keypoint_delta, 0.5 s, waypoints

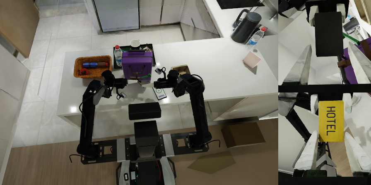R 14 868 494, -100 3 -8, -2 85 53, 45. L -38 852 519, 100 -1 6, -2 85 53, 60. Camera 1065, -2 89 46, 100 2 0

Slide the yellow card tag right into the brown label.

R501500500499538524501462477 L461506503500505505500492496
